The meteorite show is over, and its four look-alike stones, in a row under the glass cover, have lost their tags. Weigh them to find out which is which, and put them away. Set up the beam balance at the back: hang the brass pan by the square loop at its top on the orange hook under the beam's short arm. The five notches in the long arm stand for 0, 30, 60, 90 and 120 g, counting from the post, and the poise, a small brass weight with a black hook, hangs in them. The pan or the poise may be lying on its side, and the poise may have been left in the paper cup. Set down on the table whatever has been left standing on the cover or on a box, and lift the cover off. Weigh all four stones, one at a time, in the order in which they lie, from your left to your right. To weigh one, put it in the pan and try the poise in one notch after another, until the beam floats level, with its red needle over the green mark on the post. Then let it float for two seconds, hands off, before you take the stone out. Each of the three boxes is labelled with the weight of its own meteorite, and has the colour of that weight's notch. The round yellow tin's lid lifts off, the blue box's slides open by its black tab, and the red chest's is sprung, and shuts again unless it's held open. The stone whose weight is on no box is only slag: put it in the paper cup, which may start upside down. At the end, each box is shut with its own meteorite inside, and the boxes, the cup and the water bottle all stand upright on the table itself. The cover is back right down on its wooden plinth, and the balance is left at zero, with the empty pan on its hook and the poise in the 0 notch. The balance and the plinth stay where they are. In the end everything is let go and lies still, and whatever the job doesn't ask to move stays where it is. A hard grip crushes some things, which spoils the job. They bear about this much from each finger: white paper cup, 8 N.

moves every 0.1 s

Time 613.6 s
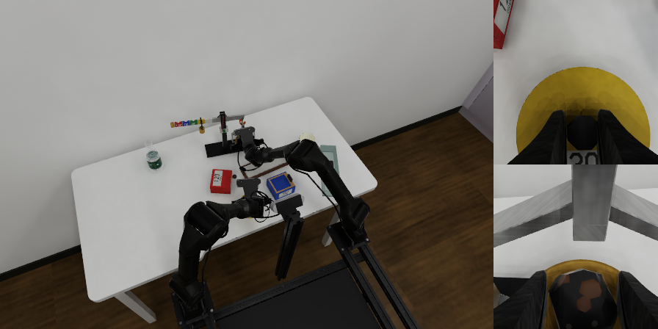C554 R494781493486545588598494518039 L504778403495583555600500509018

R500475498 L499467500
R499479499 L494463489502499499490
R500486499 L490464478503498498490
R499492499 L490471473503498498490
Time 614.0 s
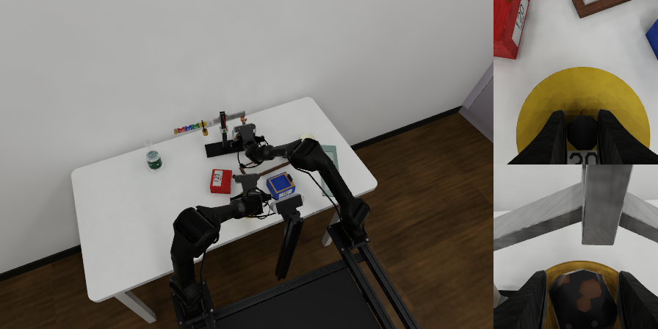C554 R494777494487545589598494517039 L503767401497582558600497509018

R501489490 L486483466
R503484481 L482491461499499500490
R504480475 L478495458
R500476470500497502490 L476499458498499502490
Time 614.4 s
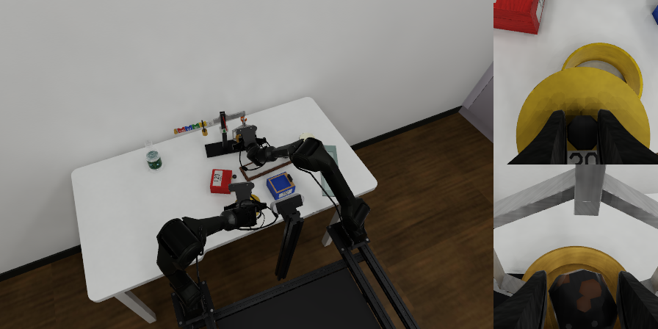C554 R496775488487546588598493518039 L497764389498582558600497508018

R498474468500496503490 L475502459498499502490
R497474467501495503490 L474504460497499502490
R487474467501489503490 L475505464498499502490
R478474466501484503490 L475506467498499502490
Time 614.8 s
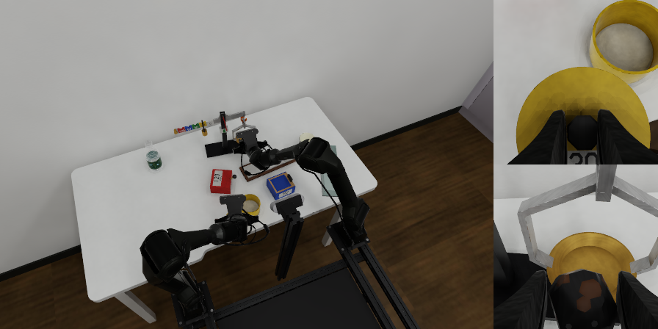C554 R495769478481546587597494525039 L490764377497583556600498508018

R478478474500485503490 L481505476
R475481471499482502490 L488502486
R473482468498479502490 L494500493
R478485474499483501490 L497500496
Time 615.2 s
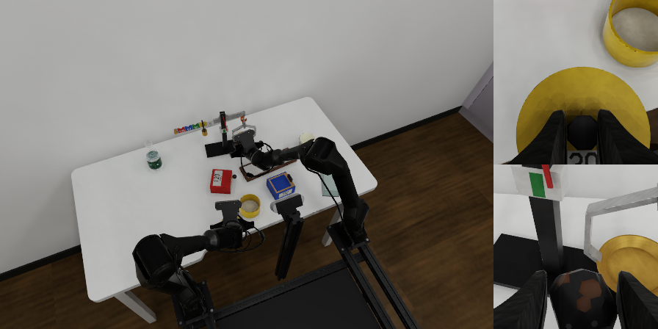C554 R487765470465547581591496542039 L487765374496583556600499508018

R478485469499481501490 L496500496
R479485465498479500490 L496500497
R479486457497476498490 L497501497
R480487453497475497490 L498501498
